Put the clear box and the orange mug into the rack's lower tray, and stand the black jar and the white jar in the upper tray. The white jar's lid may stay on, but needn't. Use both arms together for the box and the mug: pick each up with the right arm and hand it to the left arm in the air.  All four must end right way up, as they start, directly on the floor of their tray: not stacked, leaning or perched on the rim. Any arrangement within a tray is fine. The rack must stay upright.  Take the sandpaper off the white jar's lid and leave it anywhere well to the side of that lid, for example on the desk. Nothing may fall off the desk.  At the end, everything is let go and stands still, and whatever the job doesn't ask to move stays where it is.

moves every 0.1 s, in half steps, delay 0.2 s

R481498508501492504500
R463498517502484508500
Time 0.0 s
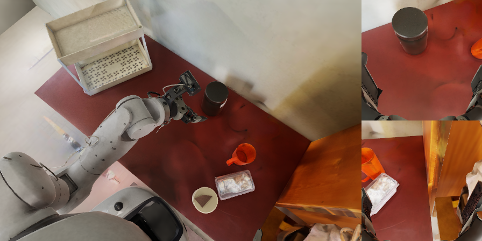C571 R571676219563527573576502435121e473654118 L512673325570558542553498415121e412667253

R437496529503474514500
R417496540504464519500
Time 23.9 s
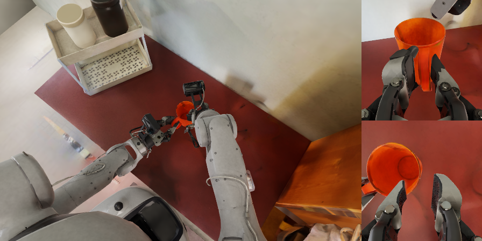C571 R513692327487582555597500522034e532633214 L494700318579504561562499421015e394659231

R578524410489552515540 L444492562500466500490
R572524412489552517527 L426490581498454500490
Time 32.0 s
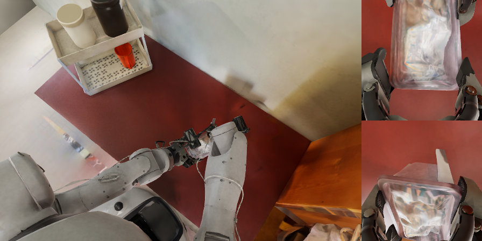C571 R531721304497597525543524413098e516644213 L513716293569563535547498412085e400663234

R507474496
R517456492
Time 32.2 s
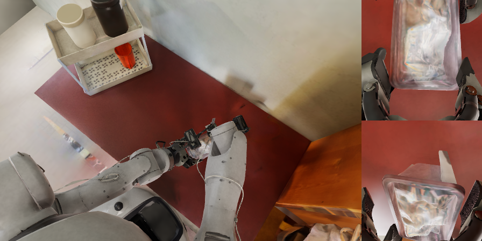C571 R531720304498597525544523413118e517644213 L513716293569563535546498411085e401663234

R547434479500490500500 L479498515504492499490
R571424467500480500500 L457496528505484497490
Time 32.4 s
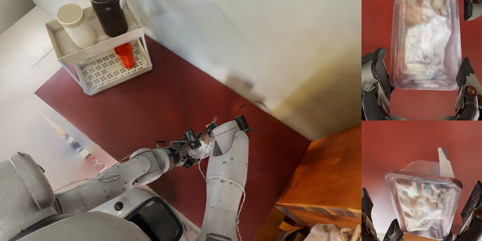C571 R532717304497597525543523413120e518645212 L513716293569563535546498411085e400663234

R580446463501478496500 L424498546509474496490
R564474465502478498500 L403496559513466495490
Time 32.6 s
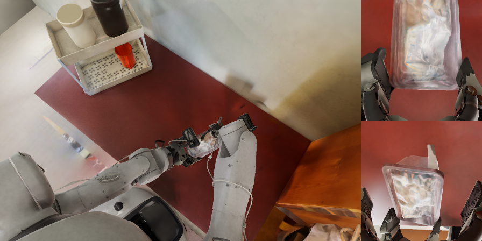C571 R536710301494597524548524415120e523645209 L511716295569562538550499413085e399662233

R530496477500488500500 L388498565514460497490
R508502490 L386498565514460497490
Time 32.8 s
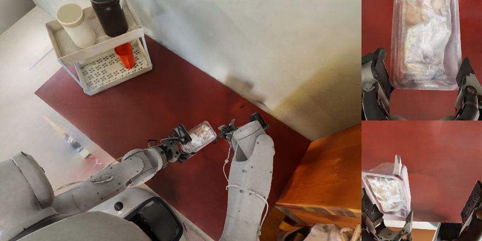C571 R544704298494597525555524420120e529645207 L503715301565558548559501419085e396660230

R491502498e516492496 L386496567513460495490
R489504498e518492496 L386496567513460495490
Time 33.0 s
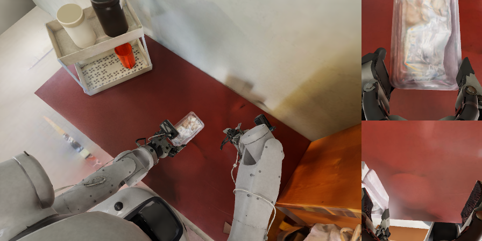C571 R548704296494597525557523421120e532645205 L492714308558554560570504429085e393657226

R500504498 L386498567513458495490
R496502499 L386500567513458495490
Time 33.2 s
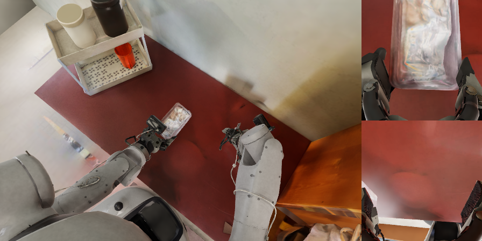C571 R547704296493597525557524421120e533645205 L481713316550549571579506440085e392655222

R495504497 L386498567513460495490
R496502499 L384496568513460495490
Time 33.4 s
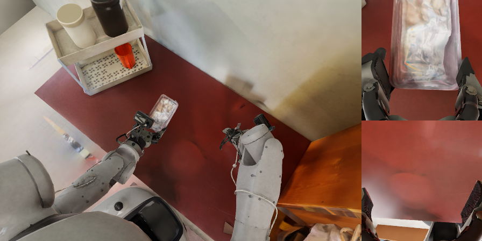C571 R547704296494597525557524421120e533645204 L472712321543545578586507449085e392654220

L387496569513458495490
L389494571515458494490
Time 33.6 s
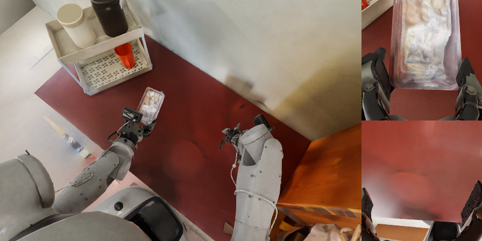C571 R547704296493597524557524422120e534645204 L461712328532540586593507463085e393654218

Re514492499 L389494571515460494490e517520523
Re514492497 L389494571515460493490e515522531
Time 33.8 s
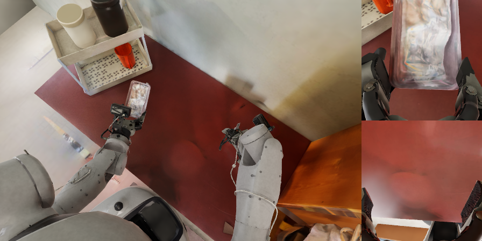C571 R547704296493597524557524422120e534645204 L446711337516533593598506481085e396655218

R507502496 L395492569515462494490
L397492569513462495490
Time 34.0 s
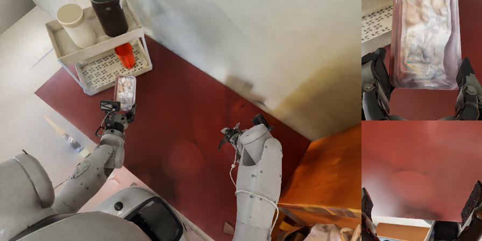C571 R546704296493597524557524422120e535644204 L435711344502528596600504496085e399657220

R496500499 L418494554511470495490
R496500499 L440492541509478496490
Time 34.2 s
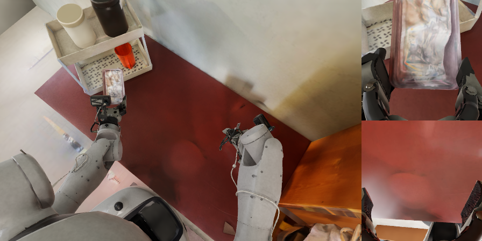C571 R547704296494597524557523422120e535644204 L424710351490523597599502510085e401660224

L470498519504490499490
L490498509
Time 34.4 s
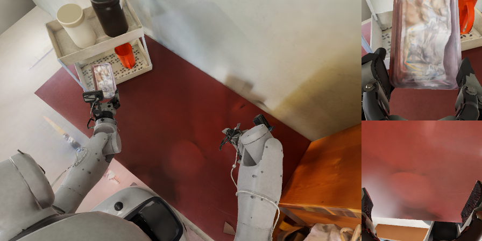C571 R547704296493597524557524421120e535644204 L416709356480520596598500520085e404662227

hold
hold
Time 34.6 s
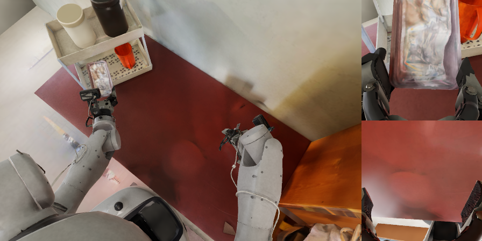C571 R547704296493597524557524421120e536644204 L413709358478519596597499523085e405663228

hold
hold
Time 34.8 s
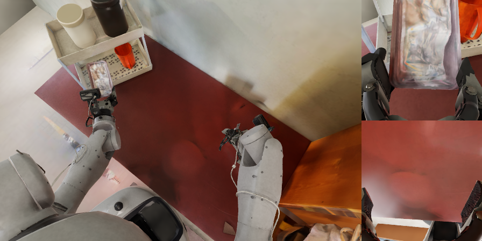C571 R547704296493597524557524421120e536644204 L413709358478519596597500523085e405663229

hold
L490502521500496500490
L483504541498492498490
L476504557498488498490
L475506563498488498490
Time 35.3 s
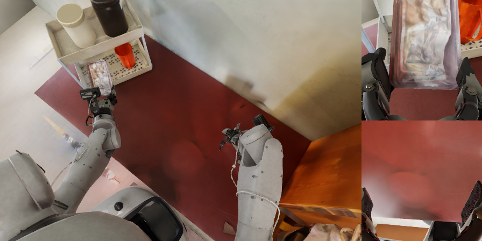C571 R547704296493597524557524421120e536644204 L412710361476519595597500524085e405663231

L476512565495488497490
L475516563493488497490
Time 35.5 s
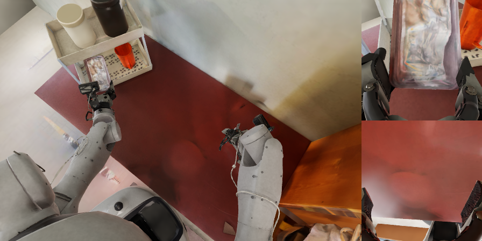C571 R547704296493597524557524422120e536644204 L410710366472520594596500528085e406665236

L480526554489492496490
Re510492500 L484538545484496493490
